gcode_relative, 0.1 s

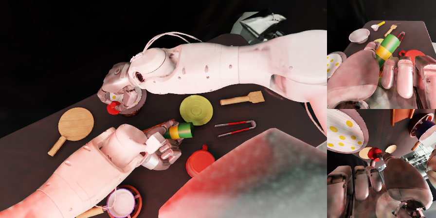R 534 65 169, -11 32 -94, -93 -37 -2, 16, tips -41 -85 195, -38 -106 194, -23 -78 100, -3 -80 92, 15 -86 82. L 366 -72 142, 16 -98 -14, -63 1 -78, 45, tips -46 75 196, -47 131 198, -19 78 98, 1 79 92, 19 85 82. Camera 203 79 817, 34 -20 -92, -51 -86 0

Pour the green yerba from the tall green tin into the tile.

T1 G91 G1 X0.0 Y0.0 Z0.0 A0.0 B0.0 C0.0 S0.0
T2 G91 G1 X2.6 Y1.1 Z2.0 A-1.9 B1.5 C1.7 S0.0
